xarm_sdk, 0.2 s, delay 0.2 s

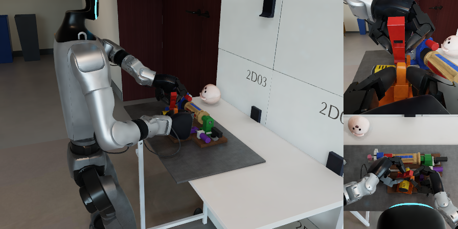R 288 -3 83, 16 99 -4, 99 -16 1, 11, tips -14 77 124, -14 97 123, -50 44 59. L 291 32 108, -15 -80 -58, 96 -25 10, 17, tips 8 71 122, 10 95 128, 46 41 54. Camera -90 -920 514, 34 85 -40, 93 -37 1
right.set_servo_cartesian([287.6, -3.0, 82.8, 160.8, -87.5, 99.9])
right.set_gripper_position(96)
right.move_thumb(-13.7, 76.9, 124.3)
right.move_index(-13.8, 96.8, 122.8)
right.move_middle(-50.2, 43.9, 58.6)
left.set_servo_cartesian([290.5, 32.3, 107.8, 170.6, 54.0, 67.6])
left.set_gripper_position(152)
left.move_thumb(7.6, 71.3, 121.9)
left.move_index(9.6, 95.2, 127.6)
left.move_middle(46.0, 40.5, 54.2)

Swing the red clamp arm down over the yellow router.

right.set_servo_cartesian([288.0, -3.8, 82.8, 159.1, -87.5, 101.4])
right.set_gripper_position(0)
right.move_middle(-50.2, 43.9, 58.4)
left.set_servo_cartesian([295.8, 30.8, 106.9, 171.6, 53.1, 68.4])
left.set_gripper_position(0)
left.move_index(9.7, 95.5, 127.8)
left.move_middle(46.0, 40.5, 54.1)
